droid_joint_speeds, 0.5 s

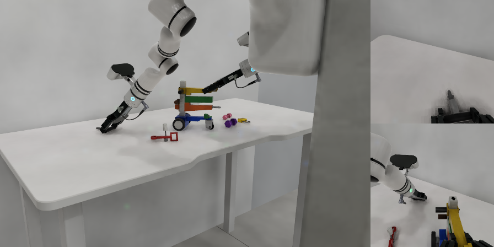R joints -22 118 -130 -107 -160 -22 -199, 340 -32 140, 72 49 -49, 56 -83 0, 18. L joints -49 -120 125 29 7 -40 -89, 533 242 16, 65 25 -72, 36 -93 0, 50. Camera -465 763 318, 73 -63 -26, -65 -76 0

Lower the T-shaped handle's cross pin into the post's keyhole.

[0.00, 0.00, 0.00, 0.00, 0.00, 0.00, 0.00, 1.00, 0.48, 0.26, 0.15, 1.03, 0.02, -0.43, 0.19, 0.83]
